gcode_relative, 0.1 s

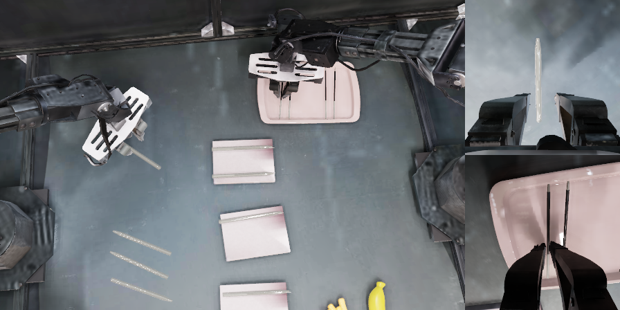R 261 -126 15, 0 0 -100, -20 -98 0, 2. L 161 197 53, 2 -2 -100, 77 -64 3, 28. Camera -184 14 937, 32 -2 -95, -10 -100 -1

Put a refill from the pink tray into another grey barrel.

T1 G91 G1 X0.0 Y0.0 Z0.0 A0.0 B0.0 C0.0 S0.0
T2 G91 G1 X0.0 Y0.0 Z0.0 A0.0 B0.0 C0.0 S28.5
